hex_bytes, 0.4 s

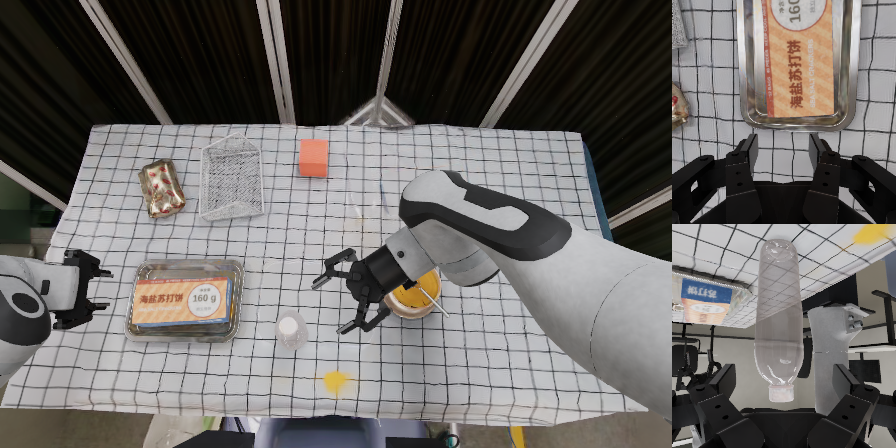R -5 675 100, -80 38 -47, 50 -1 -86, 85. L -444 706 138, 11 98 17, -1 17 -98, 46. Camera 855, 1 93 37, 100 -1 0

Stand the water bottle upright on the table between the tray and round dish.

7FE7FE80580080080001080080080080080080075E
